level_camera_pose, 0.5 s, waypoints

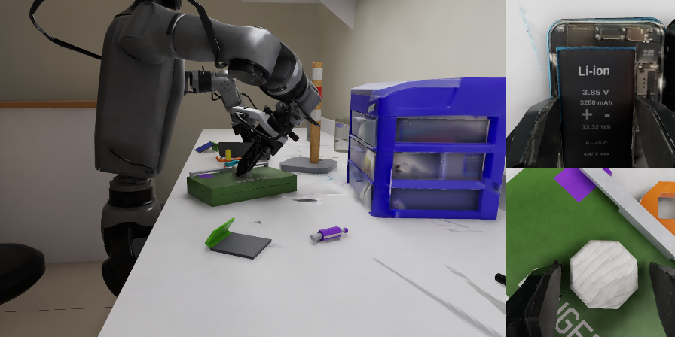R -20 157 733, -62 77 13, 20 0 98, 54. L 0 186 1122, 37 93 -4, -7 -2 -100, 44. Camera 208, 0 21 98, 100 0 0
R495539433438577513520500598054 L500547531537593496493498400044

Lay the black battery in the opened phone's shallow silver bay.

R495540433438577513520500598014 L499547531538593497493499400057
